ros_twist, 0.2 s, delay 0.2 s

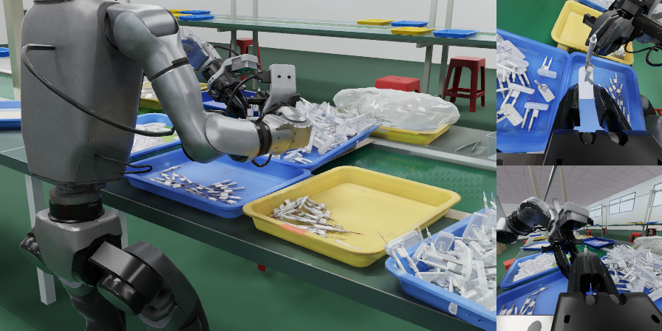R 313 -117 173, 52 84 18, 86 -51 -8, 3. L 305 -84 126, -6 -77 -63, -97 -12 23, 20. Camera -565 -816 395, 73 61 -32, 64 -77 0

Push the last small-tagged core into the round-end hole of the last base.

right_twist: {linear: {x: -0.002, y: -0.005, z: -0.019}, angular: {x: 0.00, y: 0.00, z: 0.00}}
right_gripper: {position: 0.000}
left_twist: {linear: {x: -0.002, y: 0.000, z: -0.003}, angular: {x: 0.00, y: 0.01, z: -0.01}}
left_gripper: {position: 0.000}
